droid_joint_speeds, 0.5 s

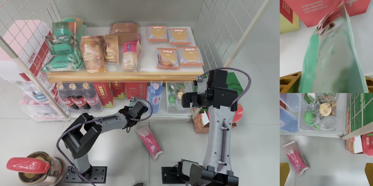R joints -13 75 93 -81 -6 -12, 275 -292 423, 47 1 -88, 3 -100 0, 93. L joints -45 105 58 -12 -30 -23, 352 18 179, 68 5 -73, -15 -97 -20, 51. Camera -97 -38 1048, 55 1 -83, 1 -100 -1

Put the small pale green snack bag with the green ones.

[0.00, 0.00, 0.00, 0.00, 0.00, 0.00, 0.00, 0.00, 0.00, 0.00, 0.00, 0.00, 0.00, 0.47]
